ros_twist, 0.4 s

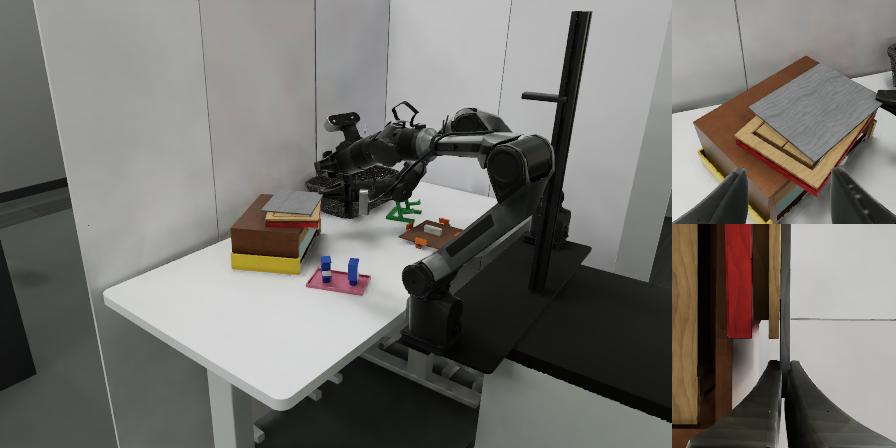R 484 42 135, 62 78 0, 0 0 100, 4. L 295 239 291, 87 -25 -42, -28 -96 0, 37. Camera -441 1112 636, 59 -71 -38, -77 -64 1

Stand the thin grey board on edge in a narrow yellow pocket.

right_twist: {linear: {x: 0.000, y: 0.001, z: 0.000}, angular: {x: 0.00, y: 0.00, z: 0.01}}
right_gripper: {position: 0.022}
left_twist: {linear: {x: 0.000, y: 0.000, z: 0.000}, angular: {x: 0.00, y: 0.00, z: 0.00}}
left_gripper: {position: 0.039}
